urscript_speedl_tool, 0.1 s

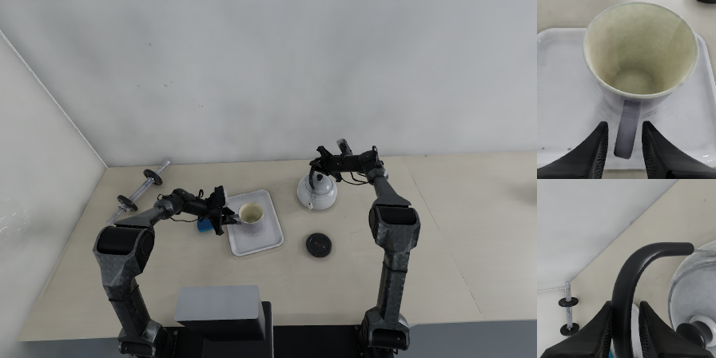R 158 729 644, -67 57 47, 53 82 -24, 22. L -158 807 467, 62 76 17, 26 0 -97, 29. Camera 887, -2 78 62, 100 3 0

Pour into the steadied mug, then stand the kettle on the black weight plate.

speedl(in_tool([0.000, 0.000, 0.000, 0.00, 0.00, 0.00]), a=5) # right
rq_move(215) # right
speedl(in_tool([0.000, 0.000, 0.000, 0.00, 0.00, 0.00]), a=5) # left
rq_move(195) # left
